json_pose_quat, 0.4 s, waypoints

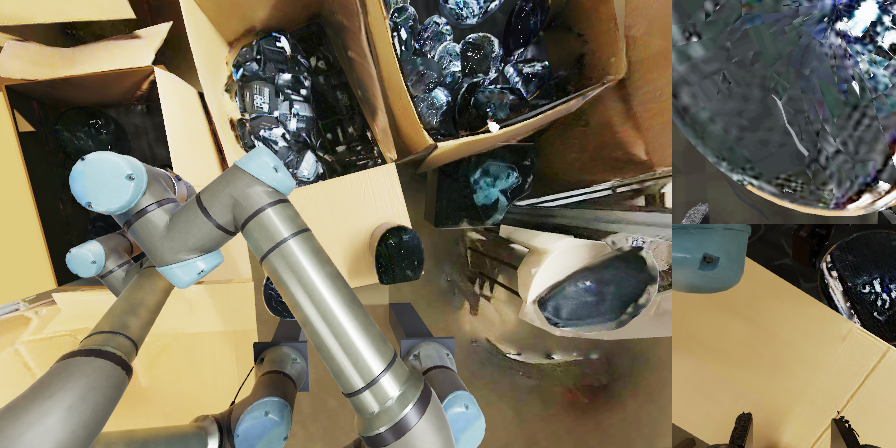R 508 368 456, -11 16 -98, 83 56 0, 45. L 427 605 186, 15 -4 -99, -1 -100 4, 88. Camera 530 49 1089, -13 -1 -99, -3 -100 1
{"right": {"position": [0.508, 0.368, 0.456], "rotation": [0.089, -0.467, -0.879, -0.046], "gripper": 0.045}, "left": {"position": [0.427, 0.605, 0.186], "rotation": [0.020, 0.997, -0.005, 0.077], "gripper": 0.088}}

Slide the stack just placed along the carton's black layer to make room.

{"right": {"position": [0.508, 0.345, 0.464]}, "left": {"position": [0.436, 0.590, 0.187], "rotation": [0.019, 0.997, 0.009, 0.080]}}
